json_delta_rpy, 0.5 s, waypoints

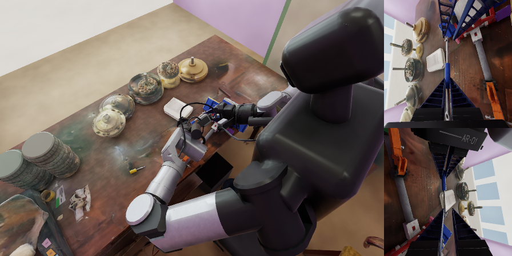R 380 -66 139, 78 42 -47, 56 -12 82, 22. L 408 31 121, 47 -55 -69, -81 5 -59, 12. Camera 49 386 910, 37 -39 -85, -72 -69 0

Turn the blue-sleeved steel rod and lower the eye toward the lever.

{"right": {"position": {"x": 0.0, "y": -1.0, "z": -0.8}, "rotation": {"roll": -0.3, "pitch": 0.0, "yaw": -0.1}}, "left": {"position": {"x": -39.8, "y": 48.2, "z": 6.9}, "rotation": {"roll": -0.1, "pitch": -11.2, "yaw": -1.0}, "grip": 0.00}}
